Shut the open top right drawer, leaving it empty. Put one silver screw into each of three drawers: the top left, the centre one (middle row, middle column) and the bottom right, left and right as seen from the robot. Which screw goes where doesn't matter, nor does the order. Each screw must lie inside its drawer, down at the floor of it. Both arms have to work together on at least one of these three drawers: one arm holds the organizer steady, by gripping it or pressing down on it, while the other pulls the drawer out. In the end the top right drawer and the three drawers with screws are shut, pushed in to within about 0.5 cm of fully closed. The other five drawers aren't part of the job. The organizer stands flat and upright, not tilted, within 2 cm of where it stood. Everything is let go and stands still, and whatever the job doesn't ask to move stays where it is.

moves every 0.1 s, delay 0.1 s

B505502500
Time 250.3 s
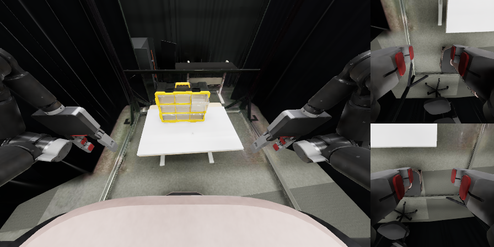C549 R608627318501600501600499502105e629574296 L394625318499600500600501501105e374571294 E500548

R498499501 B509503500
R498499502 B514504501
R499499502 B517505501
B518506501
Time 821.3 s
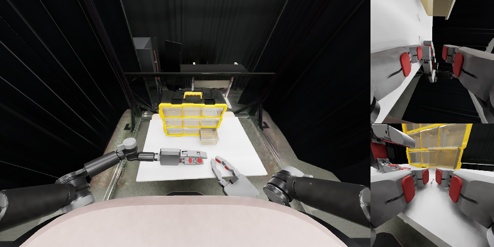C548 R553663316450505586587500550025e590612263 L535655314599515503515401501062e398611272 E500548

hold
hold
hold
hold
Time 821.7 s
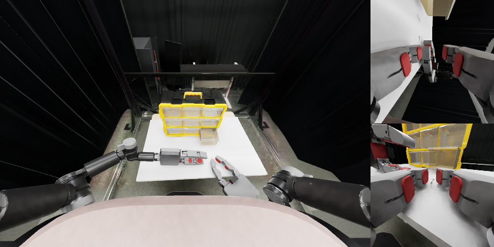C548 R553663316450505586587500550025e590612263 L535655314599515503515401501062e398611272 E500548

hold
hold
hold
hold
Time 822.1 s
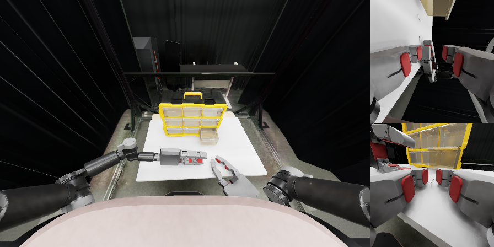C548 R553663316450505586586500550024e590612263 L535655314599515503515401501062e398611272 E500548

hold
hold
hold
hold
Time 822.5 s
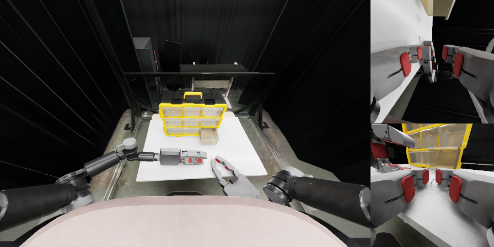C548 R553663316450505586586500550024e590612263 L535655314599515503515401501062e398611272 E500548

hold
R500501500
R499502499
R499502498
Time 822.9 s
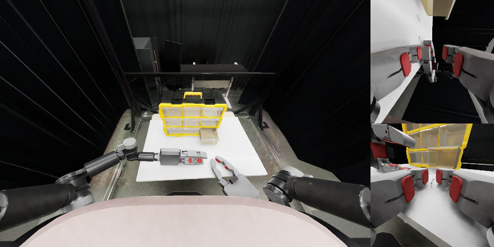C548 R552664316450505586586500550025e590612263 L535655314599515503515401501062e398611272 E500548

R500502499
R500502500
R500502500
R500502500
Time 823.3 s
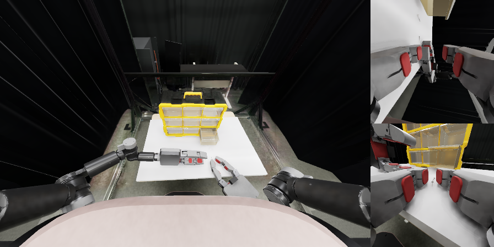C548 R552664315450505586586501550025e590613262 L535655314599515503515401501062e398611272 E500548

hold
R500502500
R500502500
R500502499
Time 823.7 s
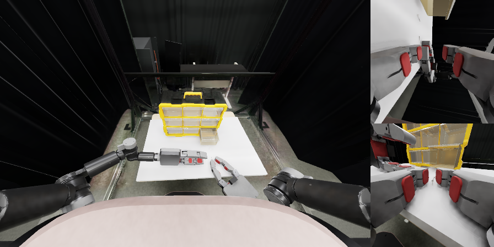C548 R552665315450505586586501550024e590613262 L535655314599515503515401501062e398611272 E500548

R500502500
R500502500
R501502500
R500502500
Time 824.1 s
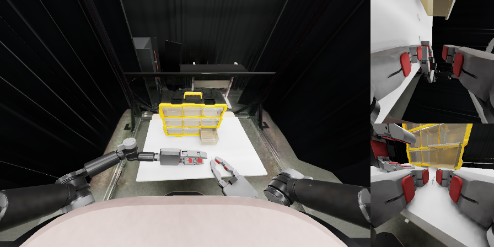C548 R552666315450504586586502550025e591613261 L535655314599515503515401501062e398611272 E500548

hold
hold
hold
hold
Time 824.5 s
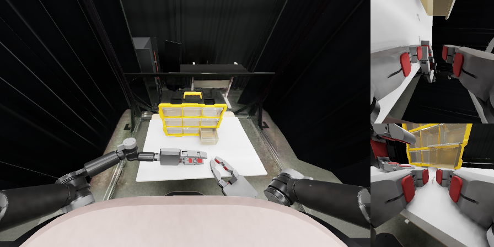C548 R552666315450504586586502550025e591613261 L535655314599515503515401501062e398611272 E500548

R500500500500499499485
R500500500500499499485
hold
hold
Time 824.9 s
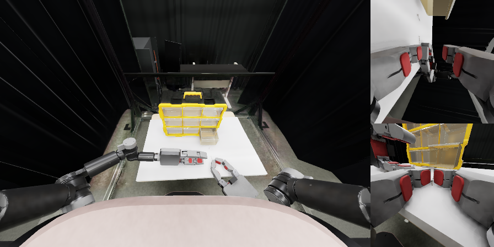C548 R552666316449504586586501551009e591613262 L535655314599515503515401501062e398611272 E500548

hold
hold
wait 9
R500499500
R500498500
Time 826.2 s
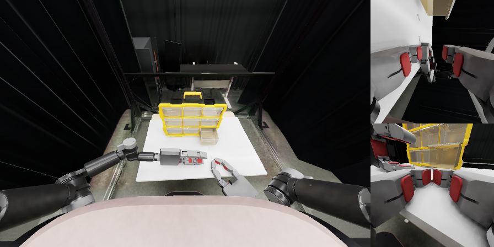C548 R552666316449504586586501551009e591613262 L535655314599515503515401501062e398611272 E500548

R500498500
R500498500
hold
R500498500
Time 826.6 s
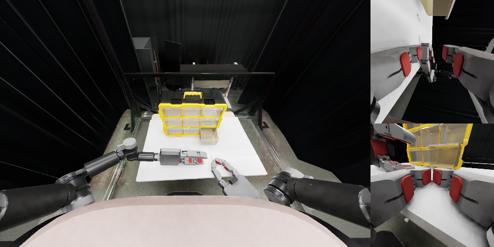C548 R552666315449505586586500551009e591613262 L535655314599515503515401501062e398611272 E500548

R500498500
hold
hold
hold
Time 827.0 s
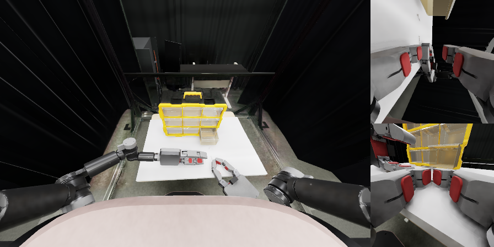C548 R553665315449505586586500551009e591613262 L535655314599515503515401501062e398611272 E500548

hold
R500500499
R500500498500499501500
R501500498500498501500
R502500497500497500500
R502500496500496500500
R502500495500495500500
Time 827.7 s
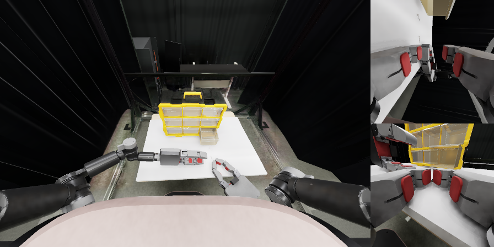C548 R553665314446505584584501554009e592613262 L535655314599515503515401501062e398611272 E500548

R502500495500493500500
R502500494500492500500
R501499494500492499500
R500500494500492499500
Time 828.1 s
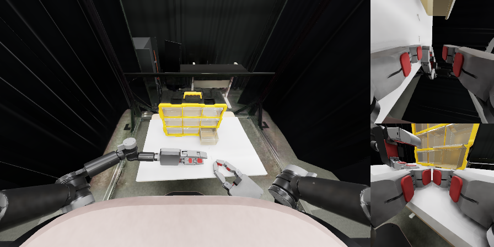C548 R553665312438505578578501562009e596613263 L535655314599515503515401501062e398611272 E500548

R499500495500491500500
R499499496500491500500
R497499497500491500500
R496500498500491500500
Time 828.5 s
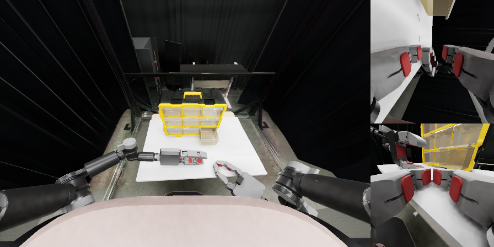C548 R553665309428505569569500572009e600612265 L535655314599515503515401501062e398611272 E500548

R496500498500491500500
R495500499500492500500
R495500499500492500500
R494499499500492500500
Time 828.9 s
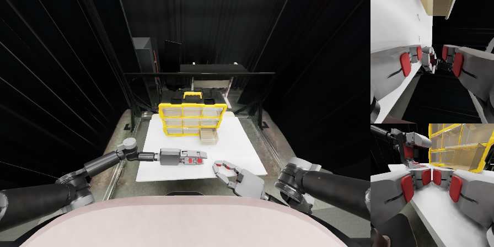C548 R551665309420505560560501580009e603610267 L535655314599515503515401501062e398611272 E500548

R495500500500493500500
R495500501500494500500
R496500501500495499500
R496499501500496500500
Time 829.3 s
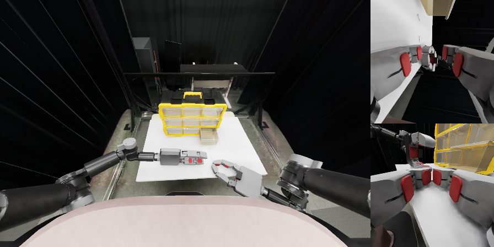C548 R549665309414506551552501586009e605609269 L535655314599515503515401501062e398611272 E500548

R496499501500496500500
R497500501500496500500
hold
R498500500500498500500
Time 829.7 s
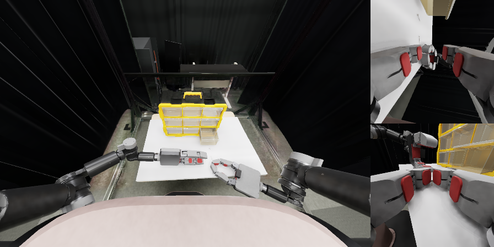C548 R547664309412506547547501588009e606608271 L535655314599515503515401501062e398611272 E500548

R497500500500497500500
R497500501500497500500
R498500501500497500500
hold
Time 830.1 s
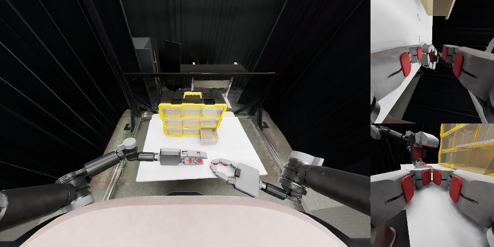C548 R546665309410506543543501590009e606607271 L535655314599515503515401501062e398611272 E500548

R498500500500498500500
R497500500
R498500501500498500500
R498500501500497500500
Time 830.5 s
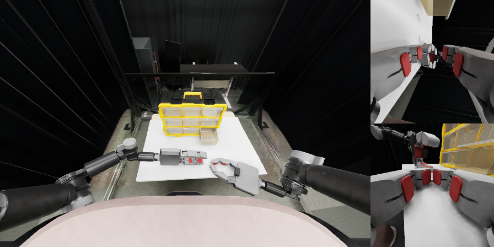C548 R545665310409506541541501591009e607607272 L535655314599515503515401501062e398611272 E500548

hold
R499500500500498500500
R498500500
R498500501500498500500
